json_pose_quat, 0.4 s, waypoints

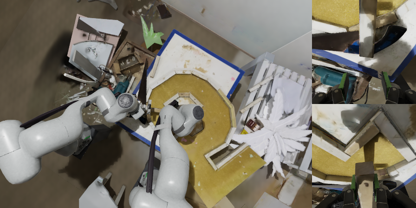R 457 -149 195, -14 30 -94, -91 -41 0, 28. L 364 62 226, -1 -1 -100, -89 -46 2, 62. Camera 377 -93 1359, 7 4 -100, 53 -85 0
{"right": {"position": [0.457, -0.149, 0.195], "rotation": [0.090, -0.827, 0.537, 0.140], "gripper": 0.028}, "left": {"position": [0.364, 0.062, 0.226], "rotation": [0.009, 0.855, -0.519, -0.001], "gripper": 0.062}}

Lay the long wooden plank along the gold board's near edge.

{"right": {"position": [0.458, -0.215, 0.196], "rotation": [0.093, -0.819, 0.549, 0.140], "gripper": 0.000}, "left": {"position": [0.350, 0.092, 0.237], "rotation": [0.018, 0.882, -0.470, -0.016], "gripper": 0.042}}
